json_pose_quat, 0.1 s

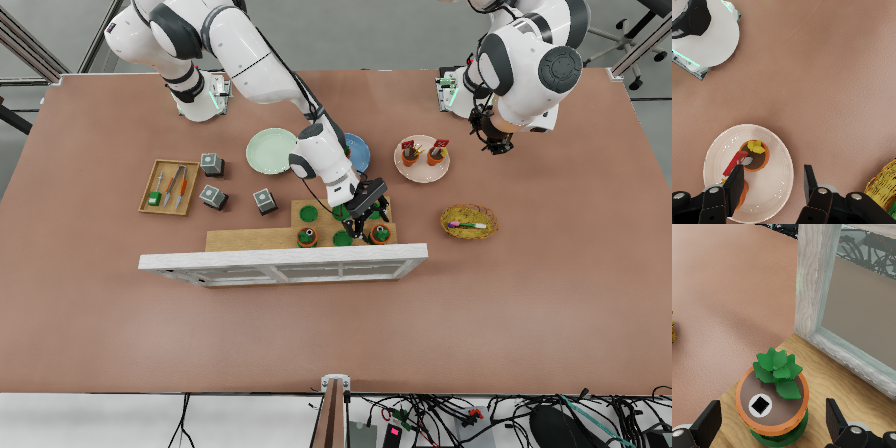R 559 134 118, 51 51 -69, 71 -70 1, 86. L 328 420 242, -29 11 -95, 83 53 -19, 54. Camera 823 26 935, -33 -2 -94, 0 100 -2
{"right": {"position": [0.559, 0.134, 0.118], "rotation": [0.149, -0.846, -0.358, -0.367], "gripper": 0.086}, "left": {"position": [0.328, 0.420, 0.242], "rotation": [0.158, -0.484, -0.860, 0.023], "gripper": 0.054}}

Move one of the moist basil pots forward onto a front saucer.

{"right": {"position": [0.566, 0.142, 0.117], "rotation": [0.157, -0.844, -0.353, -0.373]}, "left": {"position": [0.328, 0.419, 0.242]}}
